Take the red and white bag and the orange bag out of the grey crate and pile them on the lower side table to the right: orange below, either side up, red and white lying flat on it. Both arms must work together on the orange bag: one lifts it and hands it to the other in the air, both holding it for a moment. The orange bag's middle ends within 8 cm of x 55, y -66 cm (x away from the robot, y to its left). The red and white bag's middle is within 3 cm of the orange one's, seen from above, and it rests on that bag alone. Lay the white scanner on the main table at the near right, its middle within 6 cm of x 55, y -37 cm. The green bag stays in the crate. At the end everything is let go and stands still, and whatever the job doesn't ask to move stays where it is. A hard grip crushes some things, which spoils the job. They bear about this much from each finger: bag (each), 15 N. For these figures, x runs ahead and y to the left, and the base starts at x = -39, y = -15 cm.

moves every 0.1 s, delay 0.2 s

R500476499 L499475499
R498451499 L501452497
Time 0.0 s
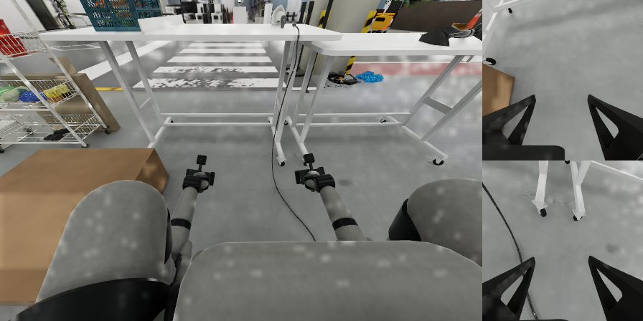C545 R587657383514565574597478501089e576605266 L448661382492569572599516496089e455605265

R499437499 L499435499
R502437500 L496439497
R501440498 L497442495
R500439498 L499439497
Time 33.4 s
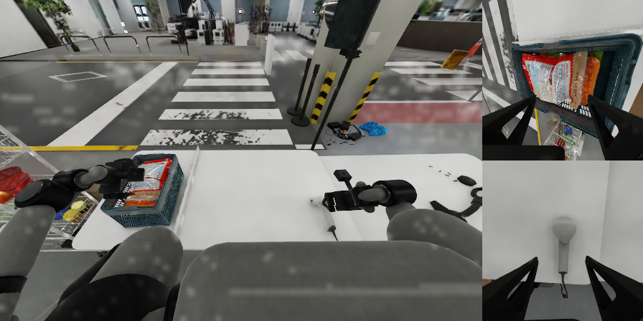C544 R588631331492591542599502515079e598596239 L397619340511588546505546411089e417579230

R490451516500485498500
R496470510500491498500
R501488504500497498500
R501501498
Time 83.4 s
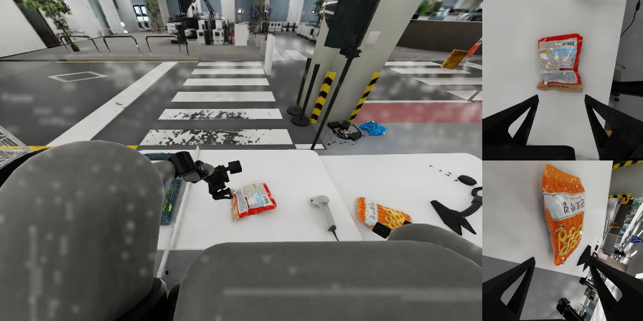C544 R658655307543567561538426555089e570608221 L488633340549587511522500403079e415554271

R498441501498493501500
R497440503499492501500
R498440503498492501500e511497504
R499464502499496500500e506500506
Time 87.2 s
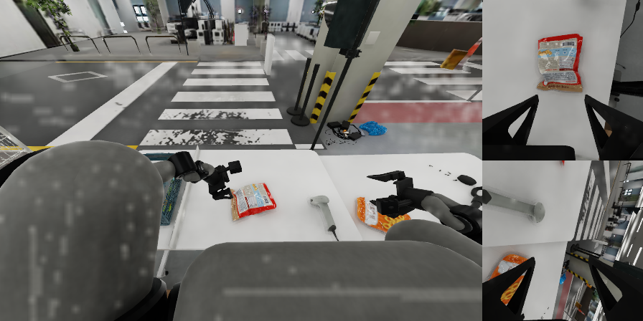C544 R613614329468563571477422559089e589600225 L488633340549587511522500403079e415554271

R479499511502487499500
R472503512502484500500
R476503511501487500500
R479502511501488499500
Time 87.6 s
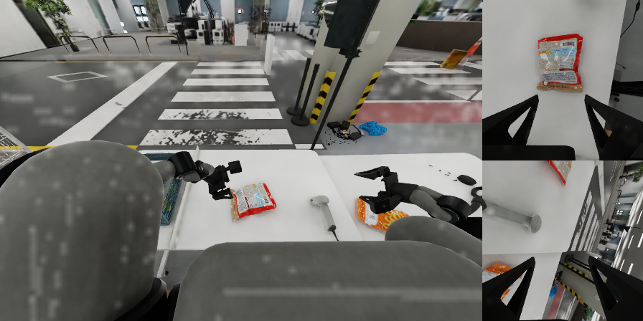C544 R601615334453562563465421551089e594599229 L488633340549587511522500402079e415554271

R474506511501485499500
R475506510501487499500
R479507510501489499500 L499511500
R473511510500486499500 L498521501500501501500
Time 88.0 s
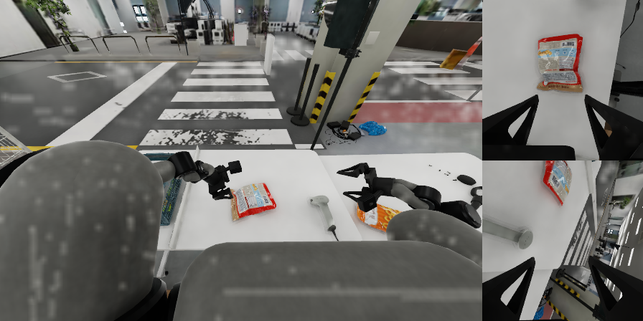C544 R590616338441560554457420542089e598597237 L488633340549587511522500402079e415555271

R473512509500487499500e511493520 L497524501
R477510510501488499500e509493520 L498522500
R475514509500486499500 L499524499
R472516509500486500500 L498525498499501500500
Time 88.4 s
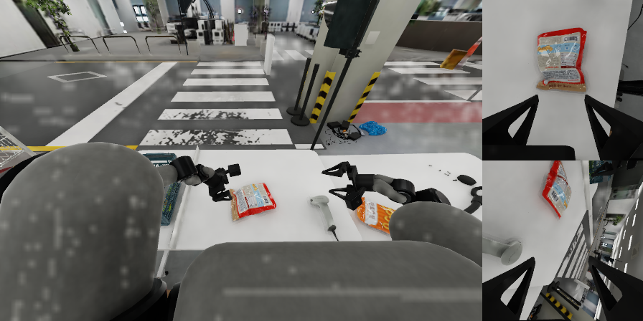C544 R578621341431559542451419533089e599596245 L487640342548587512522501402079e417558271

R473513511501488500500 L498525498
R470514511502487500500 L498524499500502500500
R469515510501486500500e493499531 L498524499
R470514511501487501500e491497532 L498523499
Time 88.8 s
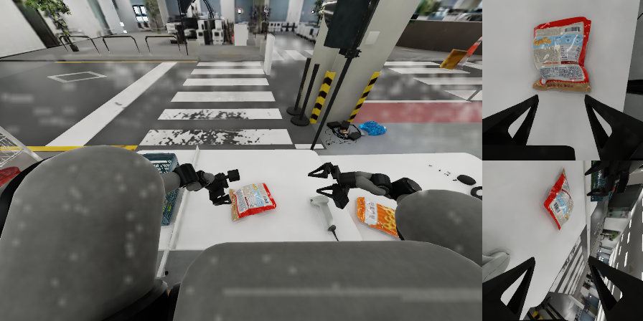C544 R568627344425559530446419524089e598595255 L486648342549587511521501402079e418563272

R470514511502486500500 L498521500
R470514511501487501500 L499520500500501501500
R467516509501486501500 L498519500
R471518509501485500500 L499518500
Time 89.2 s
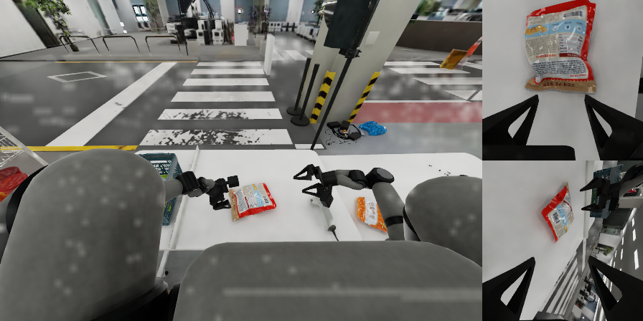C544 R556634347420558516444418514089e594594267 L485657341548587510520501402079e420567272

R477514508501487500500e501479530 L499515499
R483517507501493501500e505479522 L499513500
R494519506 L499511502
R503523504500501497500 L499510501
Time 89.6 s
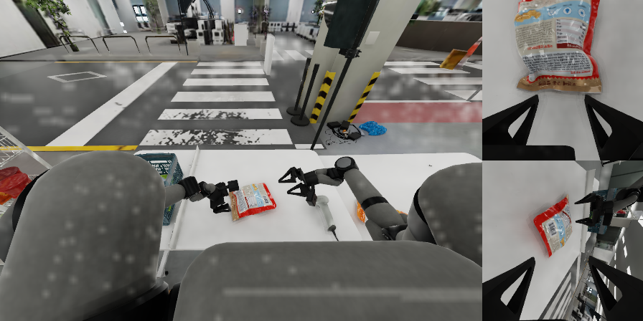C544 R542639349415553503447415503089e591590277 L485663341548587510519501402079e422571272

R499514500 L499507500
R498512499e507499505 L500505501
R502511501e505502503 L498505502
R505514502 L499506501
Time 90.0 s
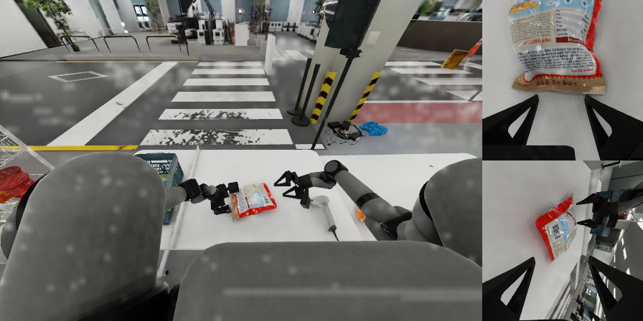C544 R541646349417555503445416504089e592587280 L485665341548587510519501402079e423573272

R502514500 L496506500
R501513499 L496505500e496509498
R500513498 L497505500
R499511499500499500500 L497505500
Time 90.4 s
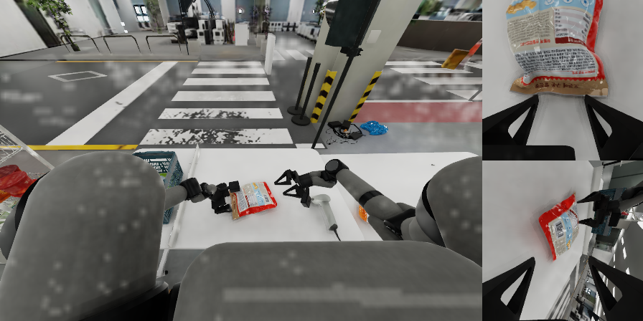C545 R544647350417556504444417504089e594587280 L487664341549587510518501402079e424573272

R499511499 L497505498
R499510499e502507502 L497506499
R500506499 L497503499
R501504499 L497502499
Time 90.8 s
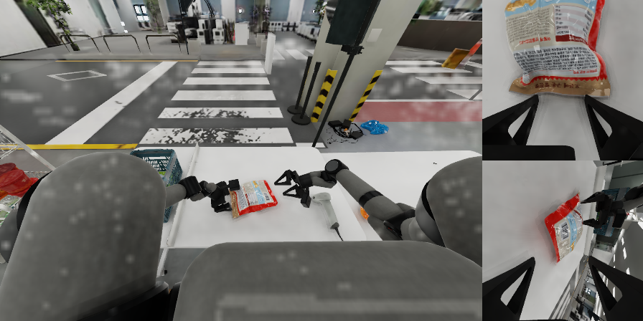C545 R547646350417556505444417504089e597585280 L490661342549587510518502402079e426571272

R501502500 L497501500
R501502500 L497501500
R500502499 L497501500
L498501499
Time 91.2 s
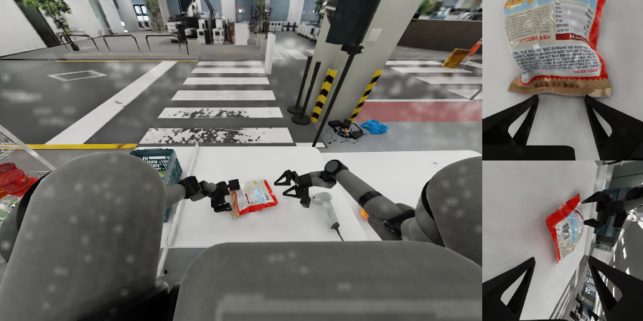C545 R547645350417556505444417504089e597585280 L490660342548587510518502402079e426571272

hold
hold
hold
hold
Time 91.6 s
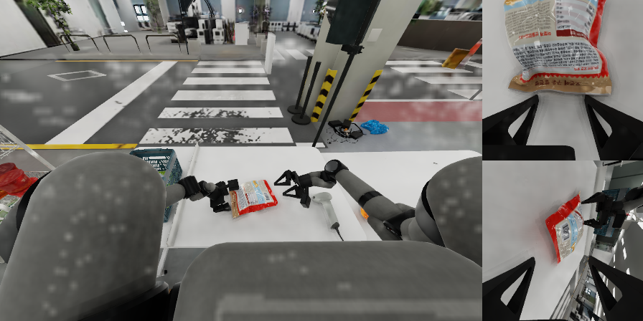C545 R546645350417556504444417504089e597585280 L489661342548587510518501402079e426570272

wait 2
R496508500
R491514499
R488518498e494508502 L500502501
R487518498500501501500 L500503499
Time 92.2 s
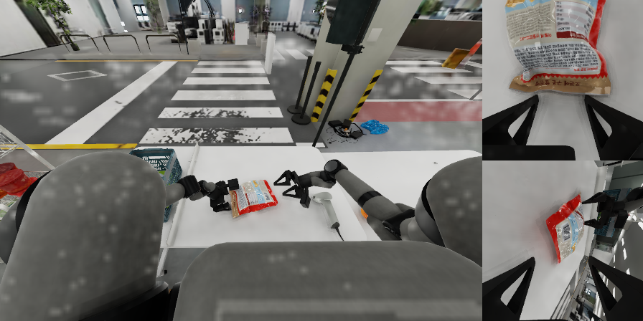C545 R543650350417556504444417503089e594589281 L487663342548587511519502402079e423573272

R484512497
R481506497
R480503497
R476503495500500502500
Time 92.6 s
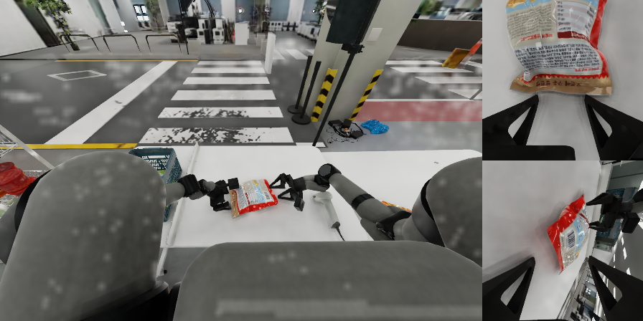C545 R539653350418556505444417504089e591591280 L487662342548587511519502402079e423573272

R475503493
R477504494
R478501494499500502500e497505497
R480499494
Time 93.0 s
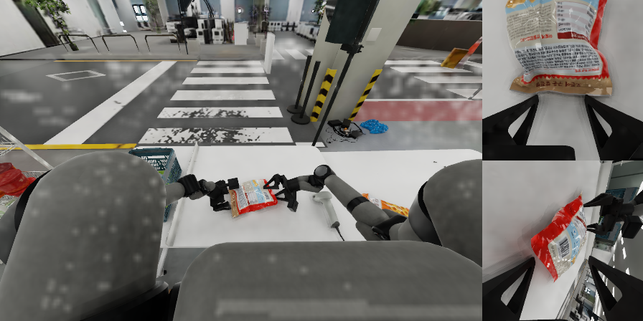C545 R531653349417555505445417503089e590594279 L487662342548587511519502402079e423573272

R500500500500500500500 B500500500
R500500500
R504502502
R501501502
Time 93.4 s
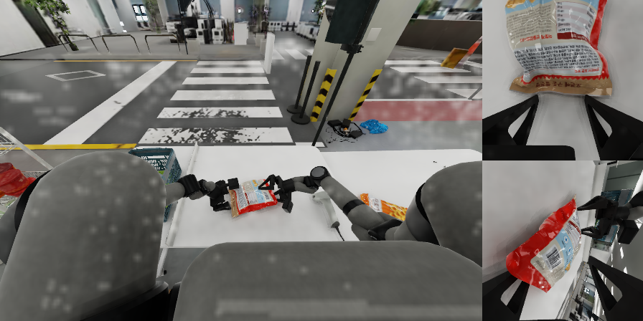C545 R528653347416553504447415504089e588595278 L487662342548587511519502402079e423573272

hold
hold
R500495499
R500490498500501501500
R499488498500501503500
